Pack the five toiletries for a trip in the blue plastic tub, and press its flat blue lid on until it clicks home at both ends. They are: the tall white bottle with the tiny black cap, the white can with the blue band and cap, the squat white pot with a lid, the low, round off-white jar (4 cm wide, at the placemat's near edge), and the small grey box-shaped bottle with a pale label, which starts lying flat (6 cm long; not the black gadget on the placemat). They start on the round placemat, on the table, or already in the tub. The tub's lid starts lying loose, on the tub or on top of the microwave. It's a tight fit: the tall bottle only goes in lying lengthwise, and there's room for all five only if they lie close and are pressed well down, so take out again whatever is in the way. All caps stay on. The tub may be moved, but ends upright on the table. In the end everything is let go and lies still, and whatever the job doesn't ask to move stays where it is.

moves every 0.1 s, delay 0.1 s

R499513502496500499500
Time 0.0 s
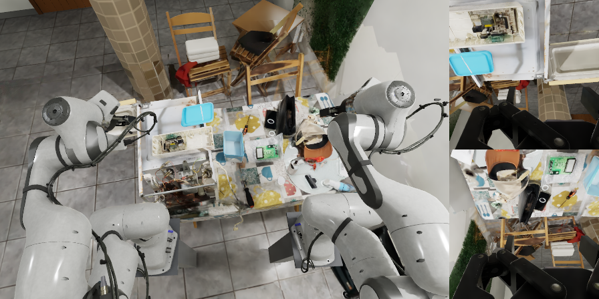C562 R601687385498587549400503492089e595644235 L400687376500587550400503494088e422644227

R497525504491499497500
R496538506487499496500
R495544509484499494500
R495547511483499494500
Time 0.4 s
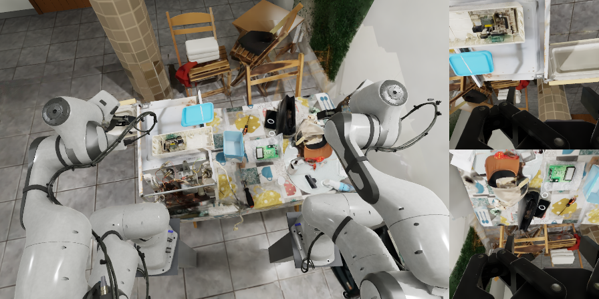C562 R600696385500591541401504491089e595640239 L400687376500587550400503494088e422644227

R496547512483499493500
R497545514483500493500
R497543516484500493500
R497542518484500493500
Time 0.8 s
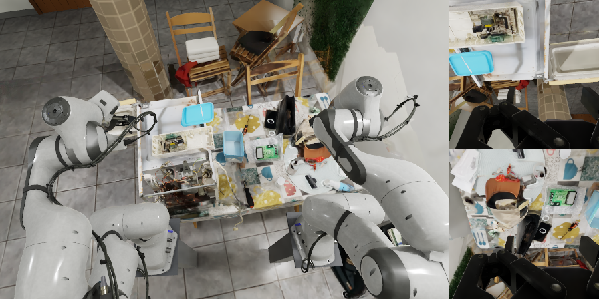C562 R598709385504596526401507488089e594632250 L400687376500587550400503494088e422644227

R497543518484499493500
R497544518483499493500
R497544518483500494500
R497544518483500494500
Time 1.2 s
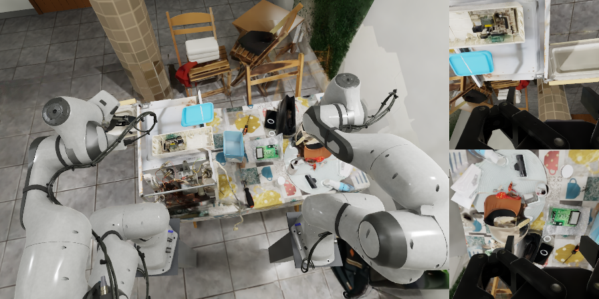C562 R597724387510599508402511485089e593622269 L400687376500587550400503494088e422644227

R497545517483500495500
R498546516483500495500
R498546515482500495500
R498546514482500495484
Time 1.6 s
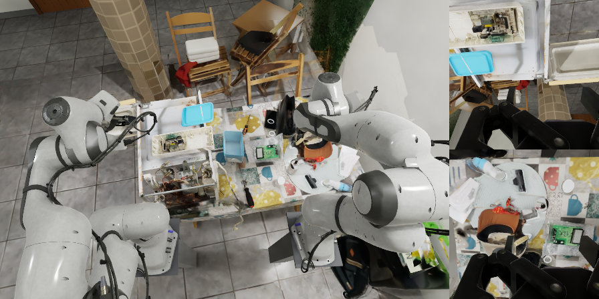C562 R595738389513599492402511483089e592618290 L400687376500587550400503494088e422644227

R499546513481500495484
R499545511481500496485
R499545510481500496500
R499545510481500497500
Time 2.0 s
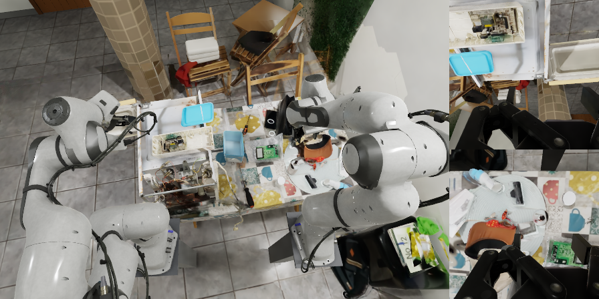C562 R594752391515596475403511480072e592619311 L400687376500587550400503494088e422644227

R499546510480500497500
R499546509480500497500
R499546509480500497500
R499547509480500497500
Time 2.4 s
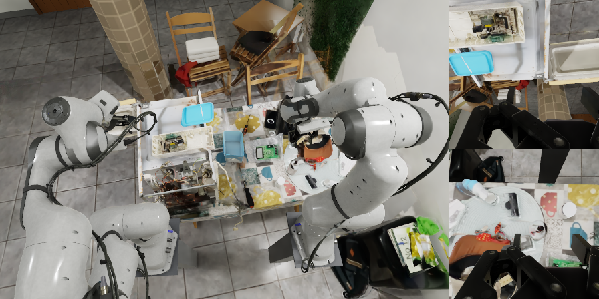C562 R593766391516589458403507478072e591626332 L400687376500587550400503494088e422644227

R499547509480500497500
R499547509480500497500
R499547509480500498500
R499544509481500498500
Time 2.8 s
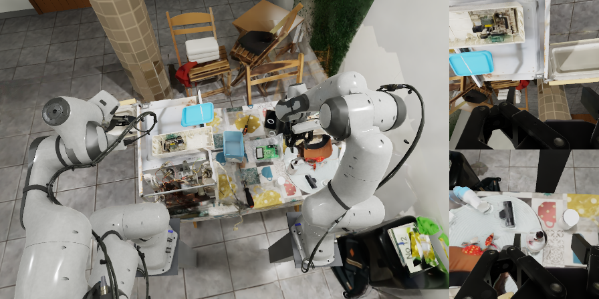C562 R593778391517581444403505478072e591636348 L400687376500587550400503494088e422644227

R499539509483500498500
R499532509486499499500
R500519508490499499500
R500514508492499499500
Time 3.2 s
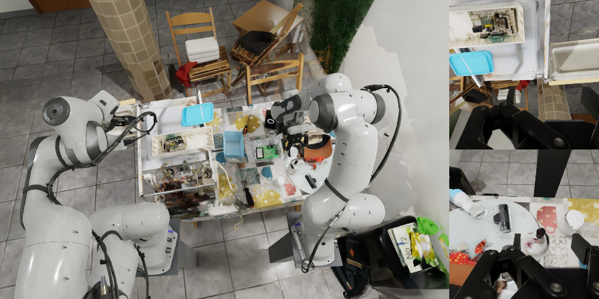C562 R592791391517571432402502478072e591650361 L400687376500587550400503494088e422644227

R500509507493499499500
R500507506493499500500
R500507505493499500500
R500507505494499500500
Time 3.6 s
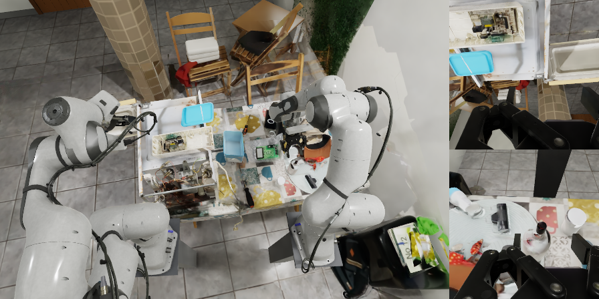C562 R592795392517567428402501478072e591657366 L400687376500587550400503494088e422644227

R500507505494499500500
R500507504494499500500
R500506504494499499500
R500503504496500499500
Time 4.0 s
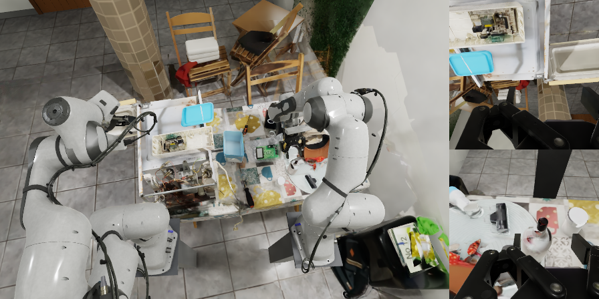C562 R592799392518563425403500478072e591662369 L400687376500587550400503494088e422644227

R500500504497500499500
R500497504
R501495504
R501494503
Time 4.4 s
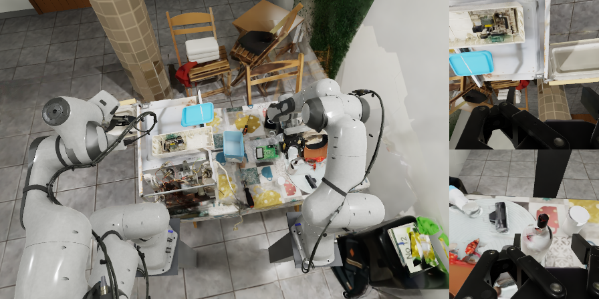C562 R592800393518562424403500478072e590664370 L400687376500587550400503494088e422644227

R500494503
R500496502
R500498501
hold
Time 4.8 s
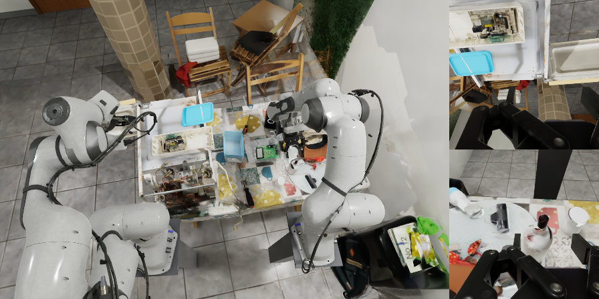C562 R592798393519561423403501477072e590664370 L400687376500587550400503494088e422644227

hold
hold
hold
hold
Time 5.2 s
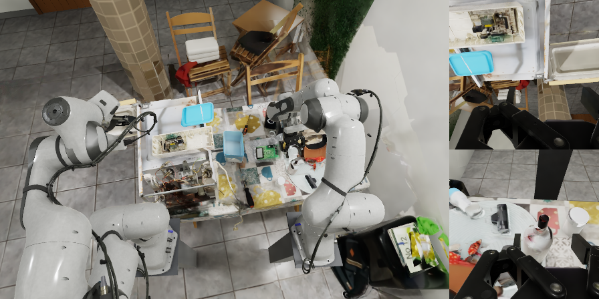C562 R592799393519561423403501477072e589665370 L400687376500587550400503494088e422644227

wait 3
R502508495
R505517490
R507524486
R508529483
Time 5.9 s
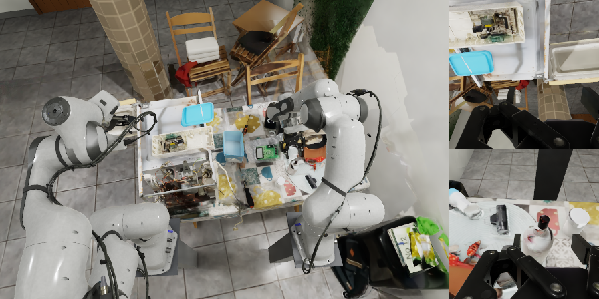C562 R592800392518560422403501478072e590666371 L400687376500587550400503494088e422644227

R507529483
R506526483
R505522485
R505520485503499501500
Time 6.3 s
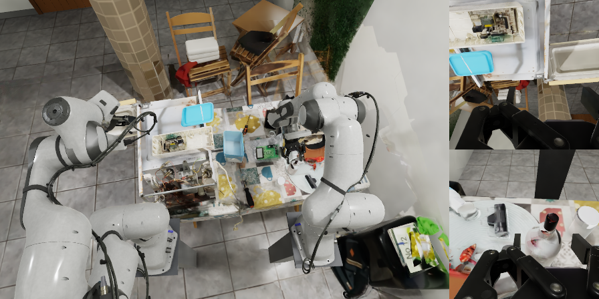C562 R594808387518559421402500478072e590669372 L400687376500587550400503494088e422644227

R504514490503499501500
R503509493503499501500
R502505497
R502504498
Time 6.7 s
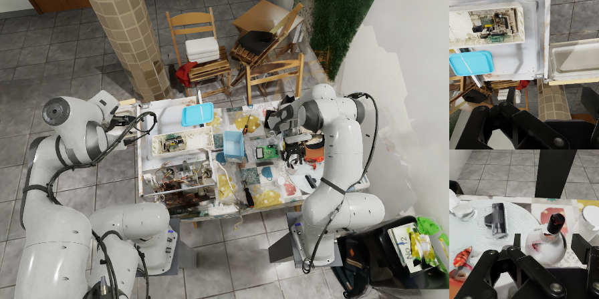C562 R595811384518559421402500478072e590670372 L400687376500587550400503494088e422644227

R502503498
R502503498
R502502498502499500460
R503500498501499500460
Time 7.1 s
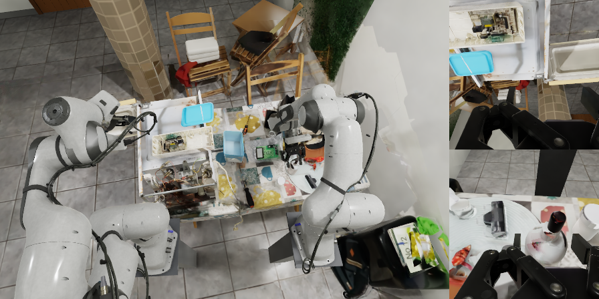C562 R595812384517561422402500478070e590670372 L400687376500587550400503494088e422644227

R502498500501499500460
R502497500501499500460
R501496501500499500460
R499496500500499500460
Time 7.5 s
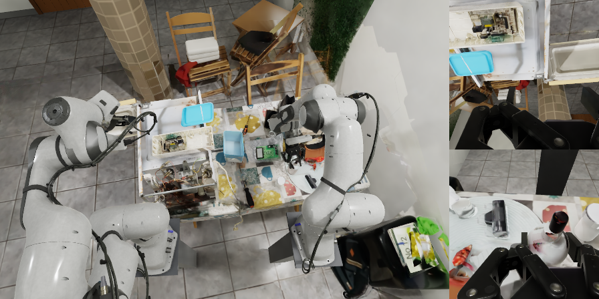C562 R596812384518561423403500478055e590670372 L400687376500587550400503494088e422644227

R498497500500500500460
R498498500
hold
hold
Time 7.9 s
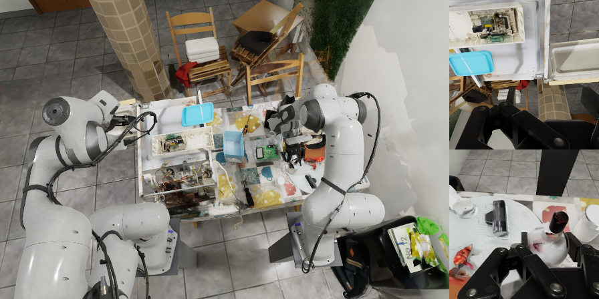C562 R595812384518562423403500477055e591668372 L400687376500587550400503494088e422644227

hold
R500487500
R500474501
R498461502
R496450502500501500490
R487450505505502500490
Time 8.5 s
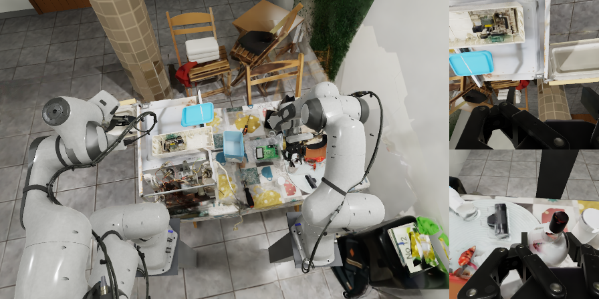C562 R595805386518562424403500477055e591663369 L400687376500587550400503494088e422644227

R479452507509503501490
R468462509513505502490
R460471512517507503490
R455479514520508504490
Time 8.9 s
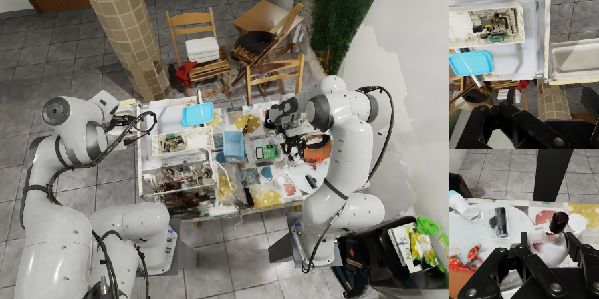C562 R589793390516570431402501478055e590652363 L400687376500587550400503494088e422644227

R454483514521508504490
R453485515521508504490
R453485515522508504490
R452486516522509504490
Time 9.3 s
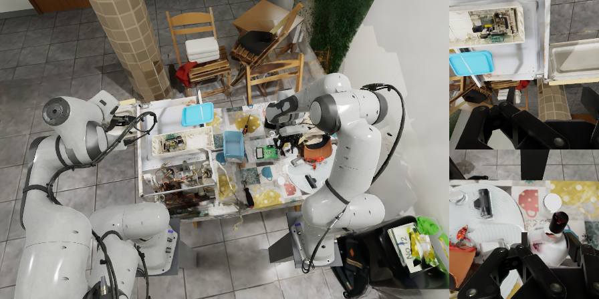C562 R576789395510584447401501484055e589642355 L400687376500587550400503494088e422644227

R452486515522509504490
R452487515522508505490
R451488515522508505490
R451490514523508505490
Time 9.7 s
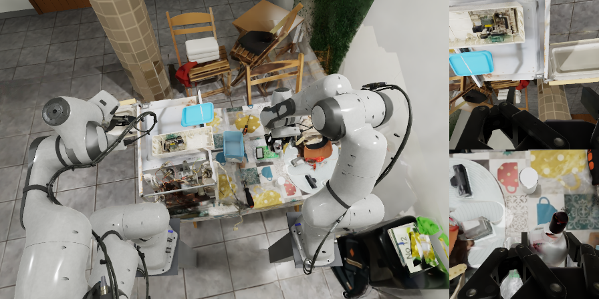C562 R562786401503595467401500489055e586636347 L400687376500587550400503494088e422644227

R451491514523508505490
R451492514523508506490
R452493513523507506490
R452495514523507506490
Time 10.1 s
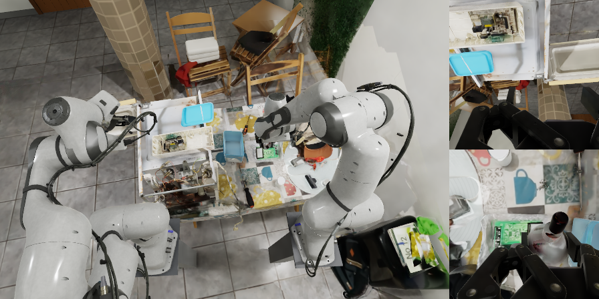C562 R550785405498599488400497493055e582633343 L400687376500587550400503494088e422644227

R453496514522507506490
R455497515522506505490
R456499517522506504490
R456502519519505503490
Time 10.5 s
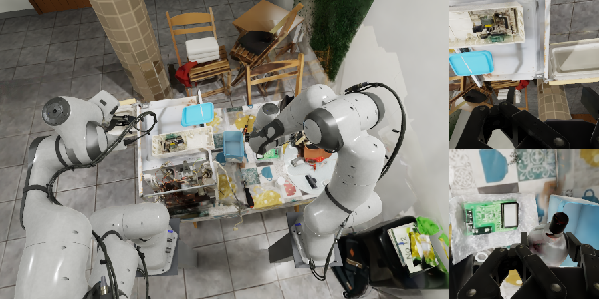C562 R535783408490599512400491497055e575632340 L400687376500587550400503494088e422644227

R455506520516504503490
R458510522511503502490
R464512524508502500490
R470513527505502499490
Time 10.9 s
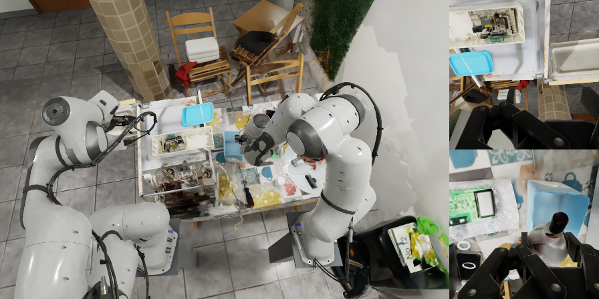C562 R520783409487595527401486499055e564634337 L400687376500587550400503494088e422644227

R480511526504502499490
R483511524503502499490
R485510522502502499490
R485510520
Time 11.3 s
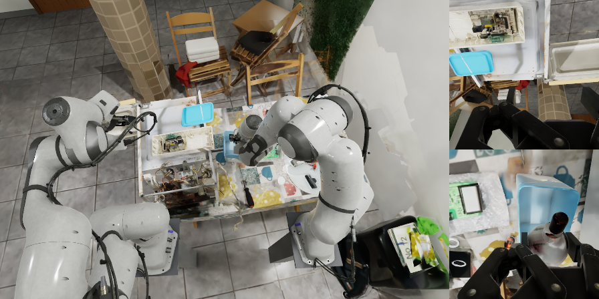C562 R515784412486595529401486499055e559637338 L400687376500587550400503494088e422644227

R486509518
R487509516
R488509516
R488509515
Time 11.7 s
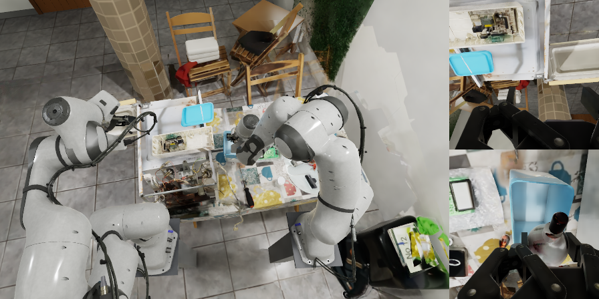C562 R511785414486594530401486498055e557639338 L400687376500587550400503494088e422644227

R488510515500502498490
R491509513500502498490
R494509512500503498490
R496508511500503498490
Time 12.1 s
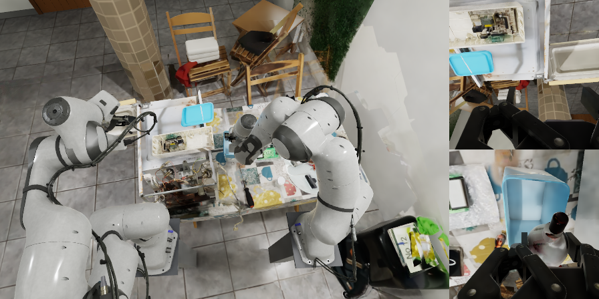C562 R509786415485594530401485498055e556640339 L400687376500587550400503494088e422644227

R498507510500503498490
R498507510500502498490
R498506510500502498490
R498506509
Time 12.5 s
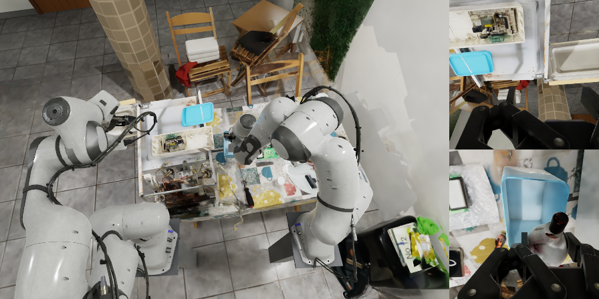C562 R509786415486594530401485499055e555641339 L400687376500587550400503494088e422644227

R498505507
R499503504
R501501502
hold
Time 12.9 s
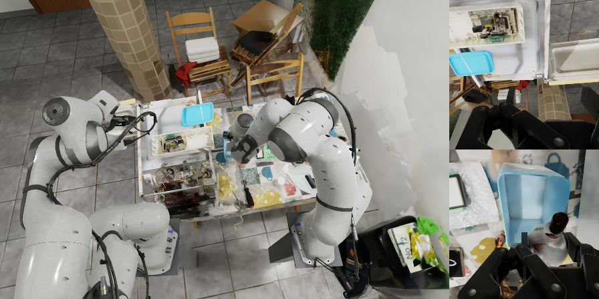C562 R508788417488594530401487501055e553642339 L400687376500587550400503494088e422644227

R502499499
R501498499
R501498498
R501498498
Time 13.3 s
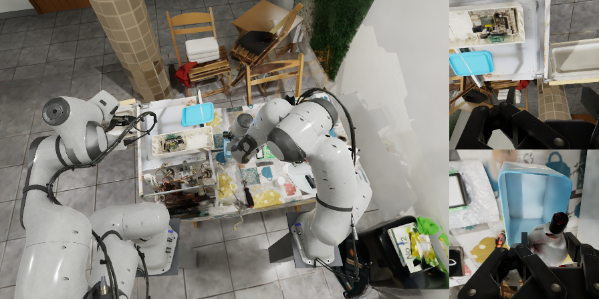C562 R508788418488594530401487500055e552643340 L400687376500587550400503494088e422644227

R501498498
R501498498
R501498498
R501498498
R500508498
R498517498
R497527498500500499490
R495534499
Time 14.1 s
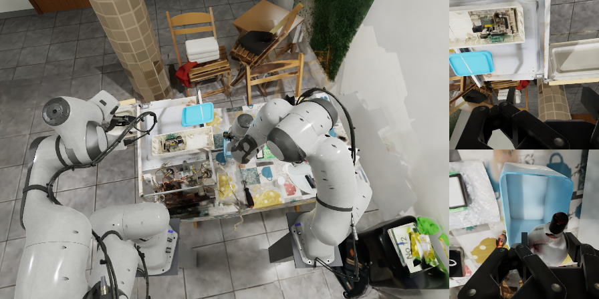C562 R509790417489595530401488500055e551644340 L400687376500587550400503494088e422644227

R491539501
R489540505
R488540507
R488540507502499501490
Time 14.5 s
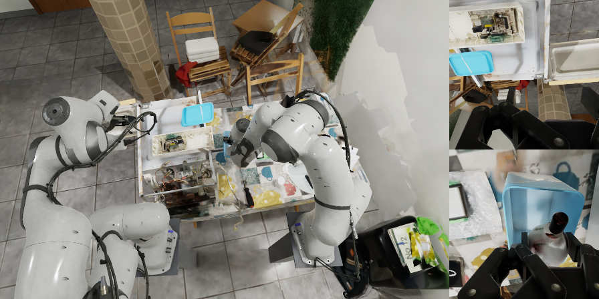C562 R509799415490595528400490500055e548650343 L400687376500587550400503494088e422644227

R487538508
R487535508502500502490
R488531508503500502490
R489529508503501503490
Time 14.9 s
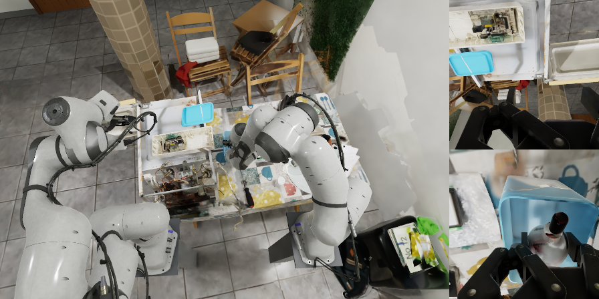C562 R508808416491596528400491499055e544656346 L400687376500587550400503494088e422644227

R490528508502501503490
R490527508502501503490
R490521507502501503490
R491516506502501503490
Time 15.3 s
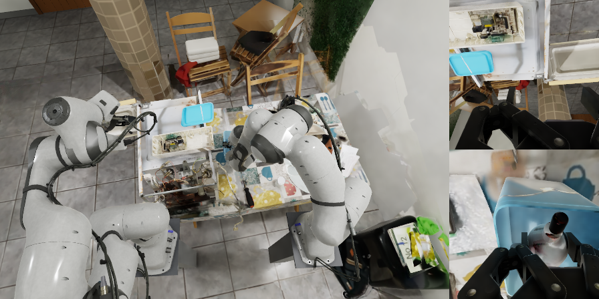C562 R507813417491595529400491499055e542661347 L400687376500587550400503494088e422644227

R492511505502501503490
R492509504502501503490
R493509503501501503490
R494508502501501503490
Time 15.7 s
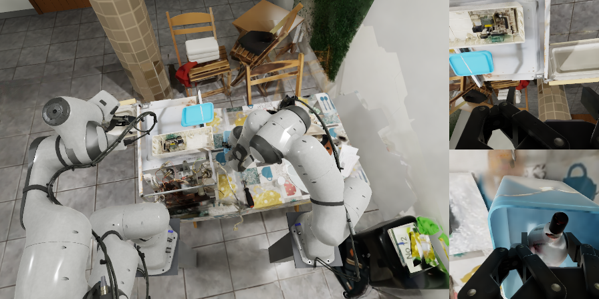C562 R507814418491595529400491499055e541663348 L400687376500587550400503494088e422644227

R495508502501501503514
R497505502501501502505
R498503502500501501505
hold
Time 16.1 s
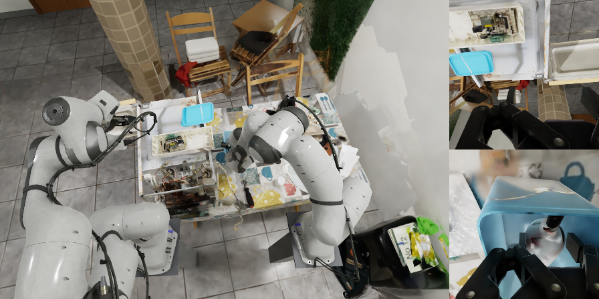C562 R505815418489594531401488499060e541665349 L400687376500587550400503494088e422644227

R502502498
R501501498
R501501498
R501501498
R501501498
R501501498
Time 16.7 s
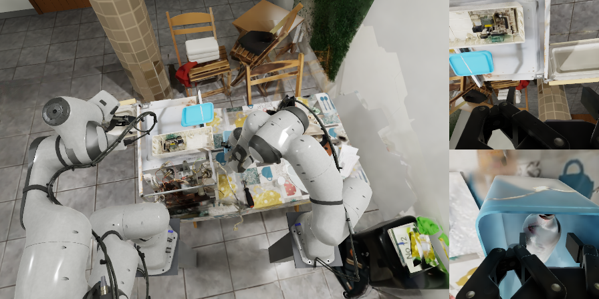C562 R505816419489594531401488500059e541665349 L400687376500587550400503494088e422644227

R502493497
R503486496
R504478495
R504469494
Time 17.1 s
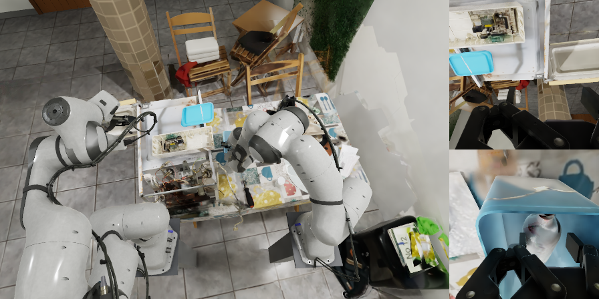C562 R505815419489595530401488500059e541664349 L400687376500587550400503494088e422644227

R504470494
R505474493
R506480493
R506485493
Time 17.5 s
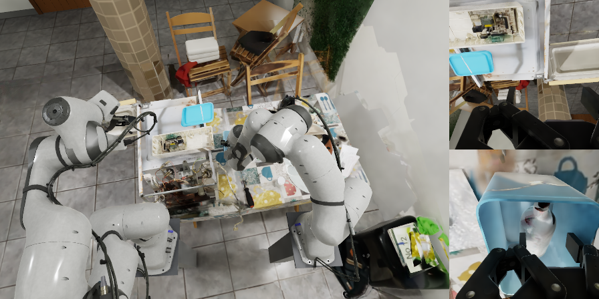C562 R505811419489595530401488501059e542661348 L400687376500587550400503494088e422644227

R505489494
R503492496
R501495498
R500498500
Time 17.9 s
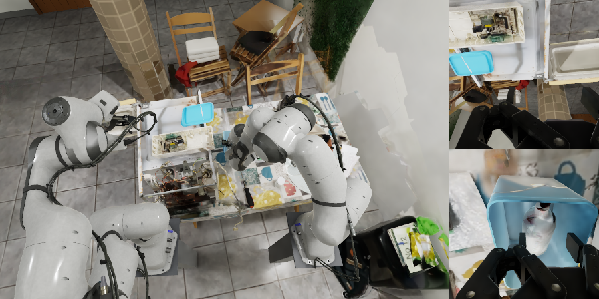C562 R506808417489595529401488500059e544658347 L400687376500587550400503494088e422644227

hold
R500502503
R500502503
R500502503
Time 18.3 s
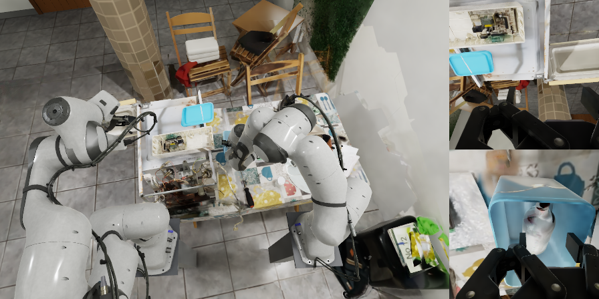C562 R506807417489595530401489500059e544657346 L400687376500587550400503494088e422644227

R499503502
R499503502
R498503502
R499503502
R499503502
R499503502501499500461
R499502502501499500461
R498502502501500500463
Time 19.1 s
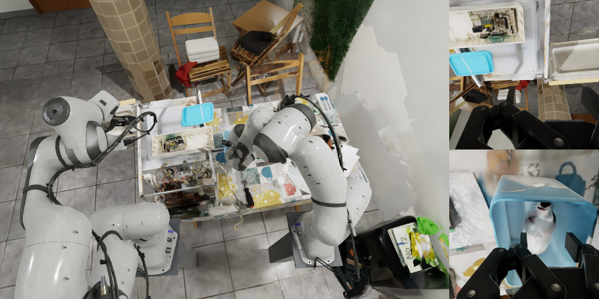C562 R506808417490595530401489500052e543657346 L400687376500587550400503494088e422644227

R498501502501500501473
R498500502501500501483
R499500501500500501493
hold
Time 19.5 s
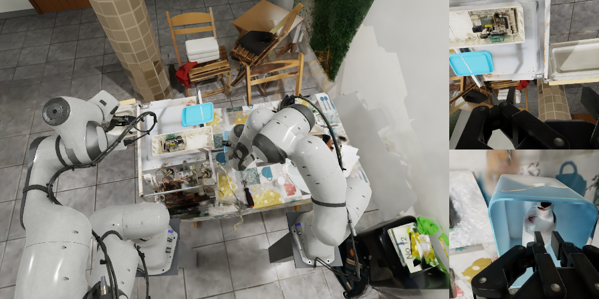C562 R506808417490595530401489499020e543658346 L400687376500587550400503494088e422644227

hold
hold
hold
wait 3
R498507502
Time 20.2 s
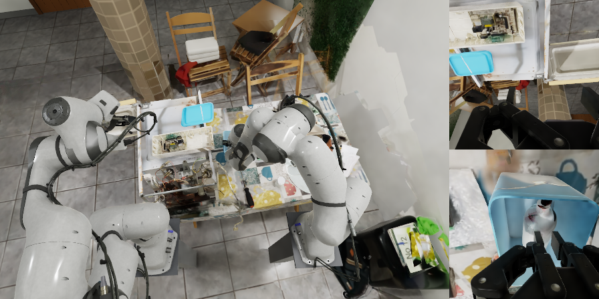C562 R506808418489595530401489499020e543658347 L400687376500587550400503494088e422644227

R497513505
R496517507
R495519507
R493519505
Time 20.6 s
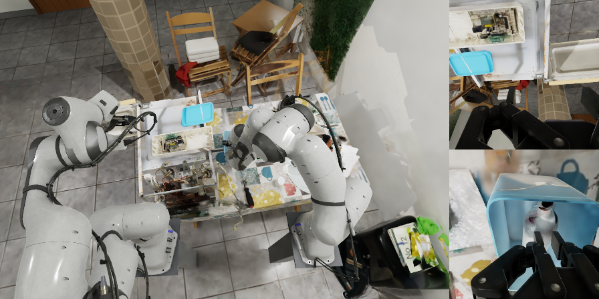C562 R506811419489595530401489500020e543661348 L400687376500587550400503494088e422644227

R492518504
R492518504
R492517504
R494512504
